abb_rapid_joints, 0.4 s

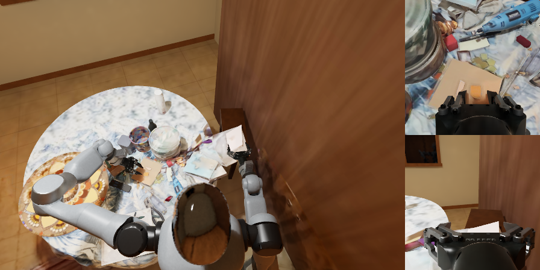R joints -81 79 31 115 8 -25 -6, 548 -226 166, 96 12 -24, 12 -99 0, 102. L joints 144 20 -74 -83 -37 -7 58, 421 346 72, -2 -47 -88, -100 4 0, 41. Camera -99 4 1314, 52 -2 -85, -3 -100 1
T_ROB_R: MoveAbsJ [-80.5,79.2,31.0,115.4,8.1,-25.4,-6.0], vmax, fine, tool0;
T_ROB_R: g_MoveTo 101.8;
T_ROB_L: MoveAbsJ [143.9,19.8,-73.5,-83.3,-37.3,-6.9,58.2], vmax, fine, tool0;
T_ROB_L: g_MoveTo 41.3;

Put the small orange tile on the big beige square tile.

T_ROB_L: MoveAbsJ [140.5,17.6,-74.0,-83.7,-36.7,-6.3,61.9], vmax, fine, tool0;
T_ROB_L: g_MoveTo 41.9;
